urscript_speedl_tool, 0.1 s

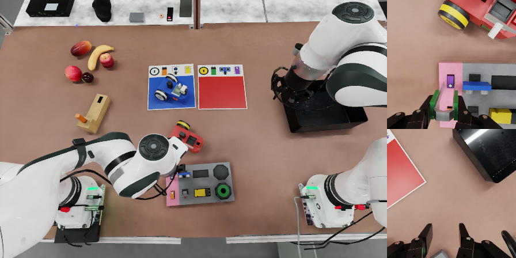R 312 642 361, 0 100 1, 84 0 -54, 42. L -112 804 121, -3 100 -2, 100 4 7, 37. Camera 936, -2 93 36, 100 2 0

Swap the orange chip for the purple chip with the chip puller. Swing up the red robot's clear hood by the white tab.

speedl(in_tool([0.000, 0.000, 0.000, 0.00, 0.00, 0.00]), a=5) # right
rq_move(137) # right
speedl(in_tool([0.000, 0.003, 0.012, 0.00, 0.00, 0.00]), a=5) # left
rq_move(151) # left
